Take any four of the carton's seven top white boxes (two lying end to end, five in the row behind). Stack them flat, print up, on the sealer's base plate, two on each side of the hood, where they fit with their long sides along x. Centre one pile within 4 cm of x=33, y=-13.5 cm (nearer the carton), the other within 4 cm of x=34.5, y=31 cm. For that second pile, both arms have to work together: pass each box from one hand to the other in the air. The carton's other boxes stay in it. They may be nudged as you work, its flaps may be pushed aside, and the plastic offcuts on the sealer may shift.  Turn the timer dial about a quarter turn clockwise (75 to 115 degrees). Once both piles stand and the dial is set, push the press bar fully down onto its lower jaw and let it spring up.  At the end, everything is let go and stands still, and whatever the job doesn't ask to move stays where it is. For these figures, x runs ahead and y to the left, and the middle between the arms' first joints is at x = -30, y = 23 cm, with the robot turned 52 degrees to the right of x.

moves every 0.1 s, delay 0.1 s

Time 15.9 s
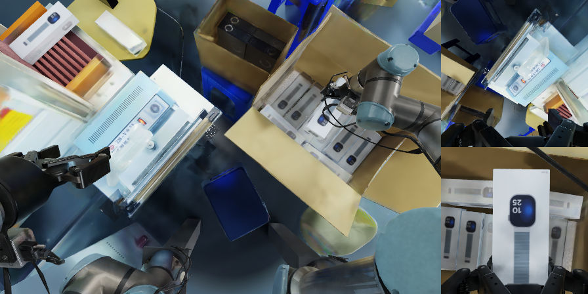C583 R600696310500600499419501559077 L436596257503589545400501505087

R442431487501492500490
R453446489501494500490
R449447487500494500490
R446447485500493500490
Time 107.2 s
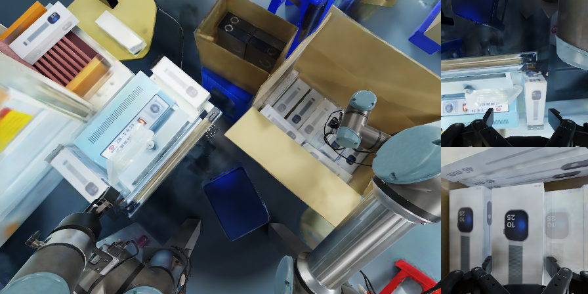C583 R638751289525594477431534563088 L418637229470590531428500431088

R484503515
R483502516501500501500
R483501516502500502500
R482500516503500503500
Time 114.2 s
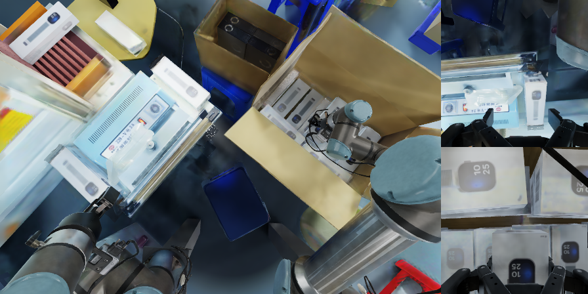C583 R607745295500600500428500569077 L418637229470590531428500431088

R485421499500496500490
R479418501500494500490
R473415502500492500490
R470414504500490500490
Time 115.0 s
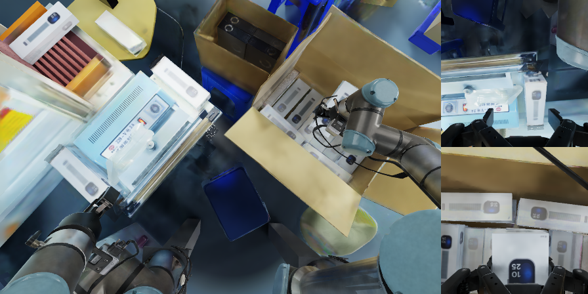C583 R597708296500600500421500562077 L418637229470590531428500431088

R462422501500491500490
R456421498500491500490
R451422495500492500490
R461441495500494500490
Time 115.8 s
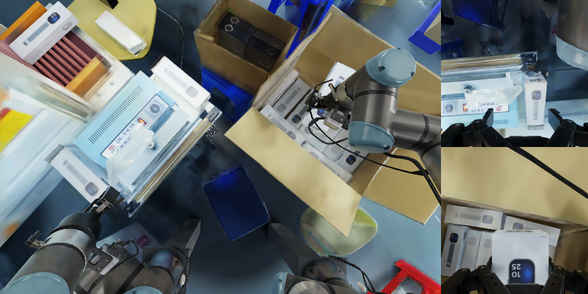C583 R578676295500600500414500552077 L418637229470590531428500431088

R442430488500494500490
R455446491500495500490
R455445490500496500490
R454444490500496500490
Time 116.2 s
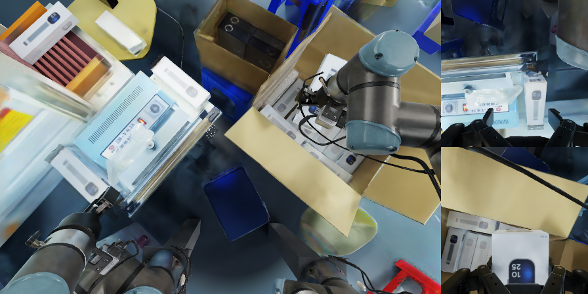C583 R564659292500600500412500547077 L418637229470590531428500431088

R449438489500495500490
R444433488500495500490
R442430488500494500490
R455446490500495500490
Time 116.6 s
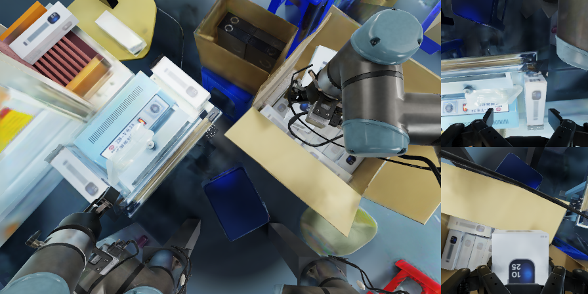C583 R553646290500600499410500544077 L418637229470590531428500431088

R469462493500497500490
R483478496
R491489498
R496495499
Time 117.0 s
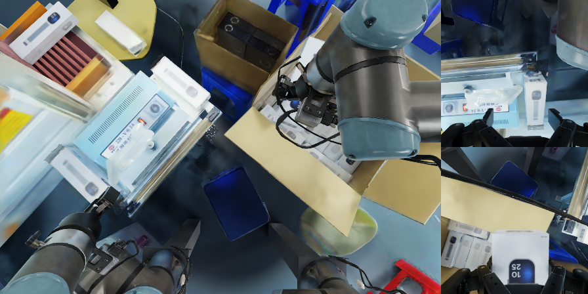C583 R545635288500600499409500541077 L418637229470590531428500431088

R498497500
hold
hold
hold
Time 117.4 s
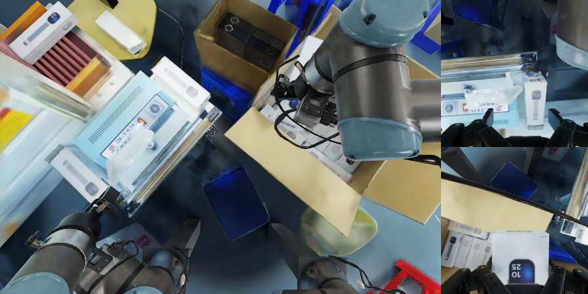C583 R544634288500600499409500541077 L418637229470590531428500431088

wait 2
R497502504500497500490
R487506514500491500490
R470512528500480500490
R449522544500468500490
R427532557500456500490
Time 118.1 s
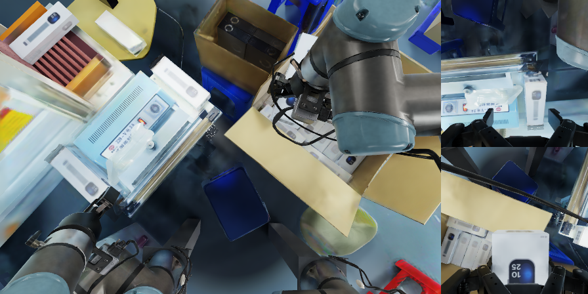C583 R541635291500600500406500535077 L418637229470590531428500431088

R406544565500447500490
R422538552500456500490
R409548551500452500490
R398557547500449500490
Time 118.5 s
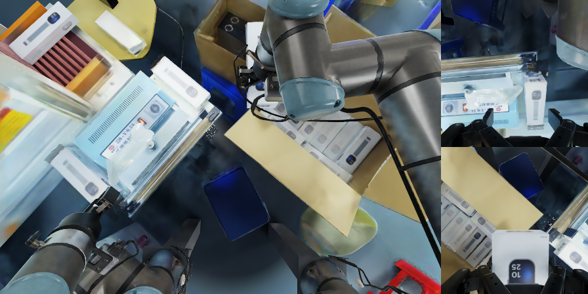C583 R522643305500600500400500497077 L418637229470590531428500431088

R417548536500459500490
R405556533500455500490
R401562527500454500490
R398566522500453500490
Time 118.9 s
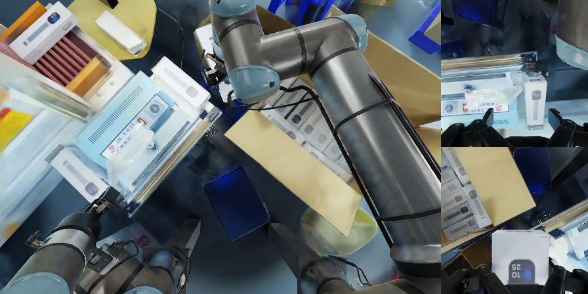C583 R501655315500600500408500460077 L418637229470590531428500431088

R404564515500456500490
R424553509500466500490
R449537504500477500490
R470523502500486500490
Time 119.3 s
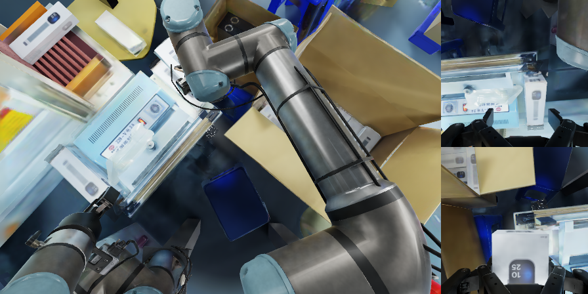C583 R477670320500600500430500429077 L418637229470590531428500431088

R484513500500493500490
R492507500500497500490
R496505500
R498503500
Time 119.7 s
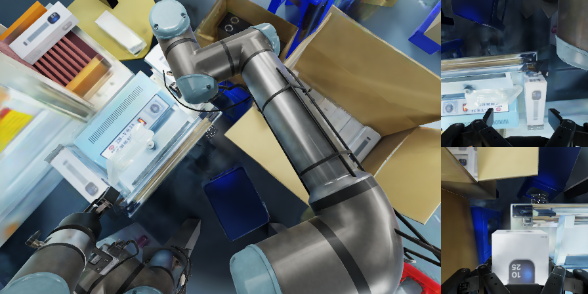C583 R473673320500600500434500425077 L418637229470590531428500431088

R499503500
hold
hold
hold
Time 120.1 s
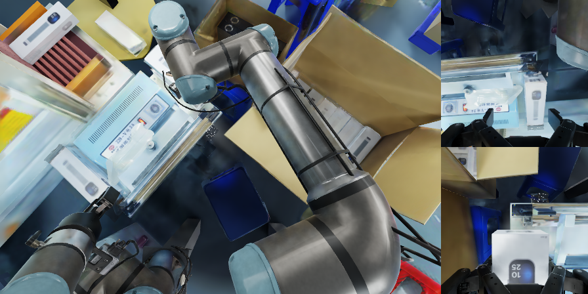C583 R473674320500600500434500425077 L418637229470590531428500431088

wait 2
R498511502
R494532506
R492543507
R492539506
R494528504
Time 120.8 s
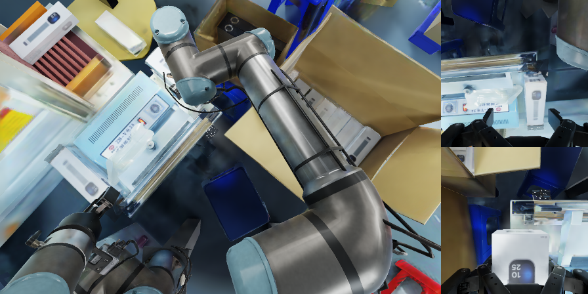C583 R471681321500600500434500425077 L418637229470590531428500431088

R497517502
R498509501
R499504500
hold
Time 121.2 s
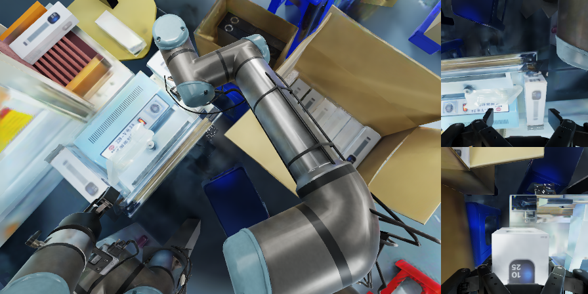C583 R471685322500600500434500425077 L418637229470590531428500431088

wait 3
R501500500
R501502500
R501503500
R501504500
R500503500500499500514
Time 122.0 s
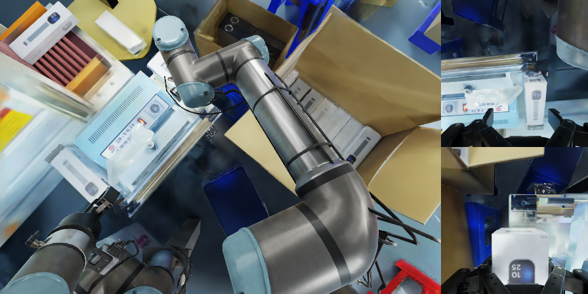C583 R471685322500600500434500425077 L418637229470590531428500431088

R500503500500499500511
R500502500500499500511
R500501500500500500511
R500482500500500500510
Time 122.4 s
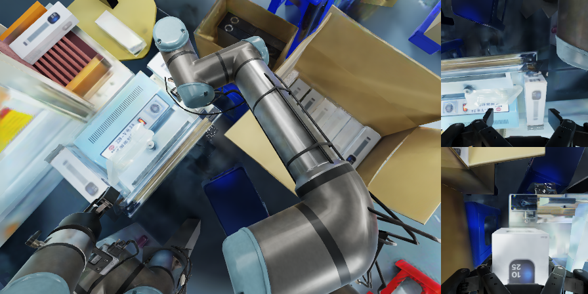C583 R471686322500600500434500425083 L418637229470590531428500431088

R500464500
R501451496501503501489
R502442492503506503489
R503443486505510504475
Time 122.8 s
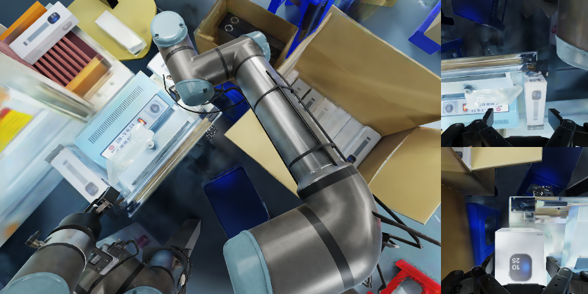C583 R471680321500600500434500425088 L418637229470590531428500431088

R505447481507513506475
R506451478508515506468
R506452477508516507472
R506453476509517507467
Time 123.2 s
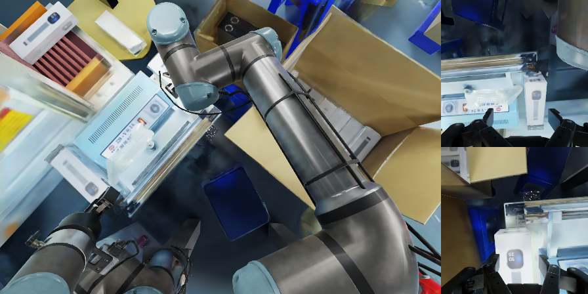C583 R471668317496600505427500432065 L418637229470590531428500431088

R506454475509517508471
R505465481507513506481
R503475487505509504486
R502485492503505502495
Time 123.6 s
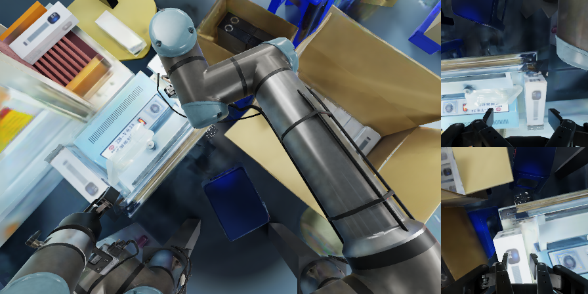C583 R473658312492599512419500442037 L418637229470590531428500431088

R501491496
R500494498
R500496499
R500497500
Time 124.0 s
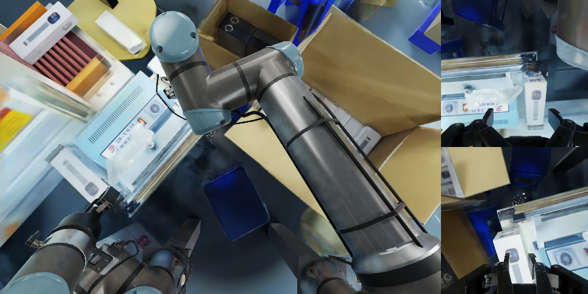C583 R473655310491599514417500444034 L418637229470590531428500431088

hold
hold
hold
hold
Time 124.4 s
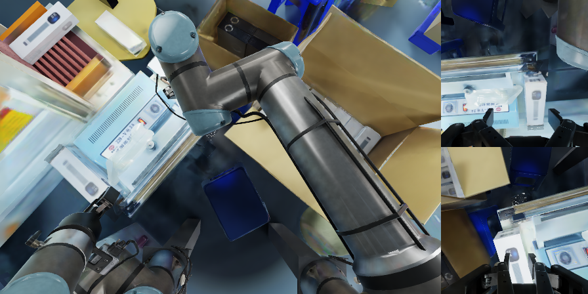C583 R473655310491598515417501445034 L418637229470590531428500431088

hold
R499501501500499500500
R497502501501496501500
R494505501502492501500
R491508501503487501500
R487512500505481501500
R483514499507476501500
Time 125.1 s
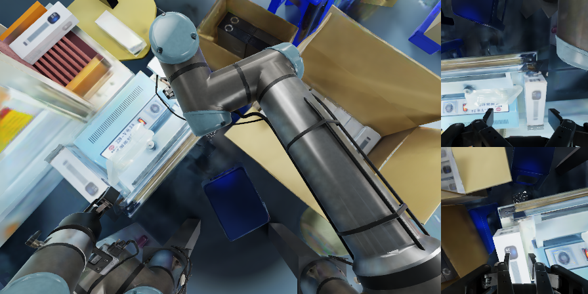C583 R472655311489598516420501440034 L418637229470590531428500431088

R480517499509471501500
R477518498511466501500
R475519497513463500500
R473520496515459500500
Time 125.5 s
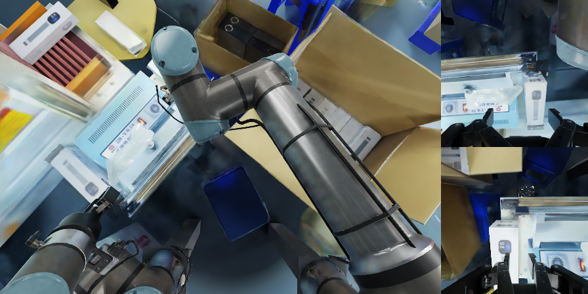C583 R467658311484597520436505423034 L418637229470590531428500431088

R472520494517457499500
R472519492519455499500
R471518490520454498500
R472517488522454497500
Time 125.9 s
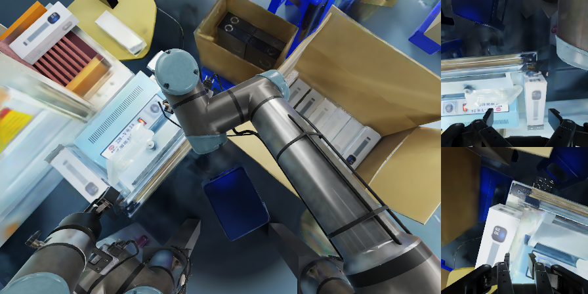C583 R461662310476593526467518407034 L418637229470590531428500431088

R472516487523454496500
R473515485523455495500
R475514484524456495500
R477512482523458495500
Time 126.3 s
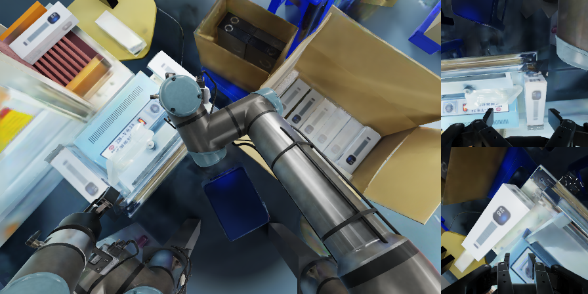C583 R454665307467589533504536407034 L418637229470590531428500431088

R479511482523461495500
R481509482522464495500
R483508482521468495500
R485507483519472495500
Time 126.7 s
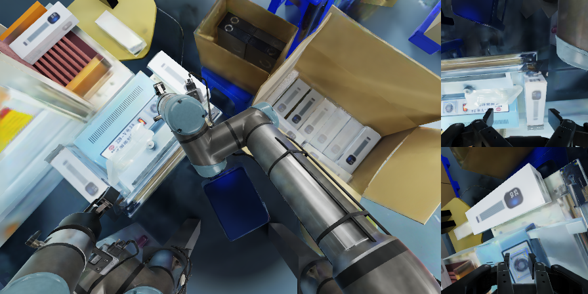C583 R449667303459583537535552422034 L418637229470590531428500431088

R488506485516476495500
R490505488513481496500
R493504491510486497500
R496503494506491498500
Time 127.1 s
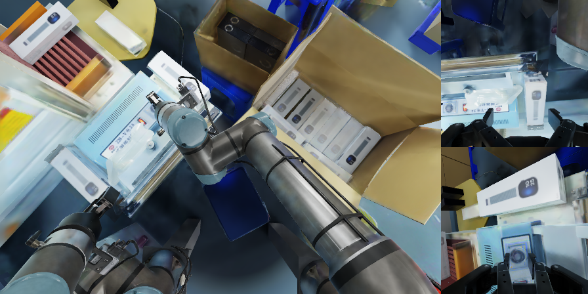C583 R445668300454579540552560439034 L418637229470590531428500431088

R498503496503495499500
R499503497
R500503498
R500503498
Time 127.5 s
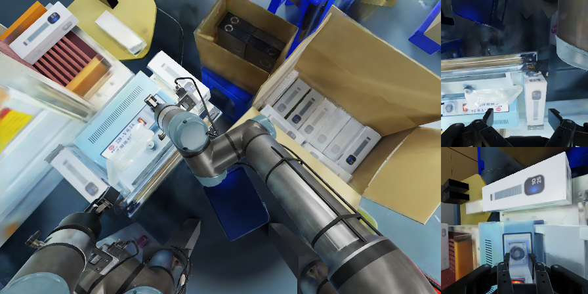C583 R445668299453578540556562445034 L418637229470590531428500431088

R500503498
R500502499
hold
hold
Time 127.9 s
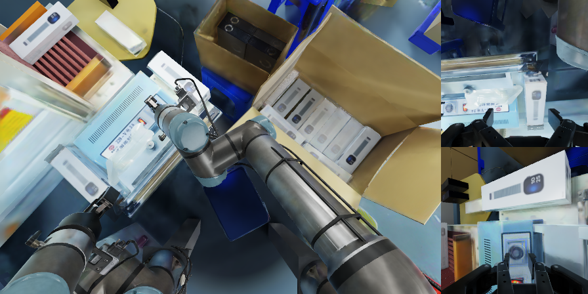C583 R445669298453578540556562445034 L418637229470590531428500431088

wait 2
R497505503
R494509505
R493510506
R492512507
R492513508
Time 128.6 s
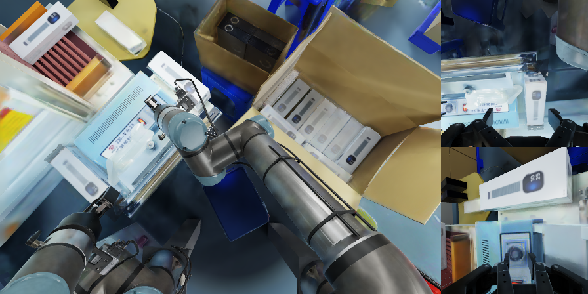C583 R444671299453579540556562445034 L418637229470590531428500431088

R492513508
R492512507
R494510506
R496508504
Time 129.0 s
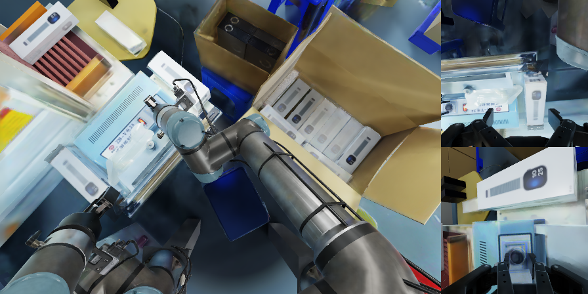C583 R442674301453579540556562445034 L418637229470590531428500431088

R498507502
R500505500
R501504499497506503500
R501503498492513507500
